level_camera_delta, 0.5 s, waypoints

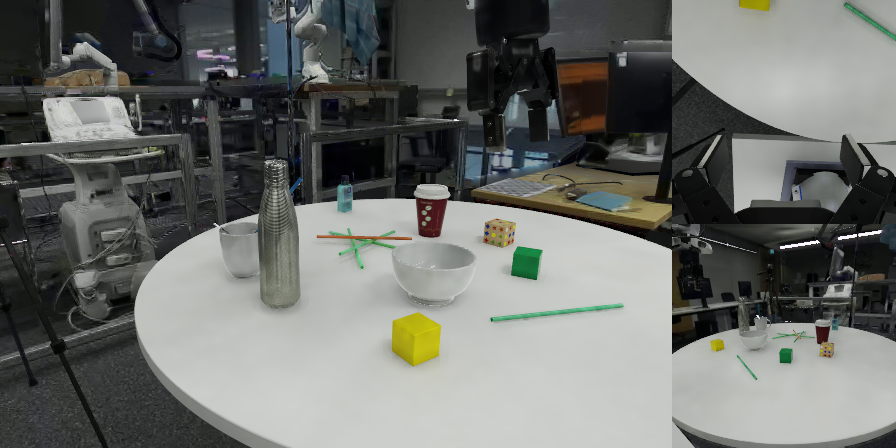R 204 62 503, 14 99 -8, 77 -6 63, 88. Camera 363, 0 29 96, 100 0 0

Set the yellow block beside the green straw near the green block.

R409697559510513514500
